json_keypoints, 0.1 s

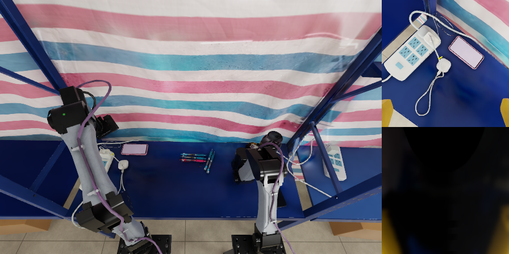R 406 -336 62, 45 -89 -6, -89 -45 2, 93. L 315 395 334, 41 21 -89, 62 -78 10, 93. Camera -71 71 876, 62 -2 -78, 0 -100 3
{"right": {"points": [352.1, -229.6, 69.6, 456.6, -310.9, 61.1, 356.1, -362.0, 63.5]}, "left": {"points": [265.6, 370.1, 440.6, 349.4, 351.3, 339.7, 279.7, 439.1, 328.3]}}

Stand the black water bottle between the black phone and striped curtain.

{"right": {"points": [334.1, -197.9, 74.0, 440.0, -277.4, 65.6, 340.1, -330.3, 67.9]}, "left": {"points": [265.6, 370.1, 440.7, 349.6, 350.8, 339.8, 279.8, 439.0, 328.3]}}
